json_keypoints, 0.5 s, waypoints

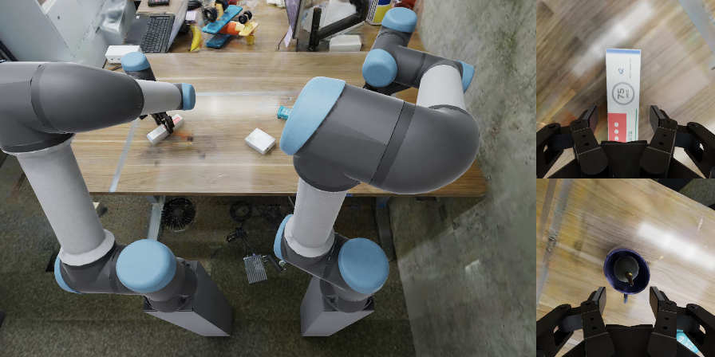R 495 -344 196, 0 0 -100, -39 92 0, 50. L 572 364 32, 0 0 -100, 67 74 0, 60. Camera -198 -48 918, 52 2 -86, 0 -100 -2
{"right": {"points": [495.5, -344.2, 316.4, 508.8, -376.3, 196.2, 481.6, -311.7, 196.5]}, "left": {"points": [572.0, 364.5, 151.7, 598.5, 394.0, 31.6, 545.1, 334.7, 31.8]}}

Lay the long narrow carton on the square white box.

{"right": {"points": [495.6, -344.2, 316.3, 508.8, -376.3, 196.2, 481.5, -311.5, 196.5]}, "left": {"points": [571.2, 364.1, 146.1, 597.8, 393.7, 26.0, 544.2, 334.2, 26.2]}}
